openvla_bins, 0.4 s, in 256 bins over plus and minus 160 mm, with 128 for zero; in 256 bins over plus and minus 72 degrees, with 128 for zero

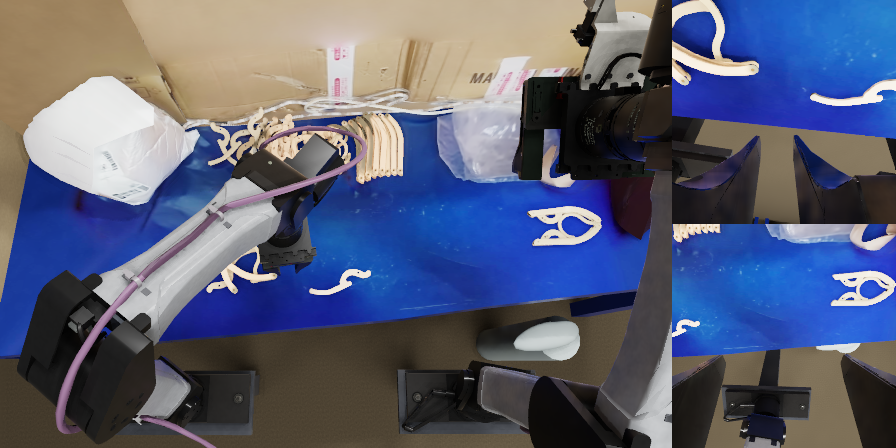R 256 -75 538, -2 -19 98, 100 -3 2, 87. L -78 65 733, -9 28 96, 98 -13 13, 24. Camera 811, 0 -28 -96

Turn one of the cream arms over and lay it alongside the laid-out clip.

128 128 128 128 128 128 255 84 129 133 136 107 61 70
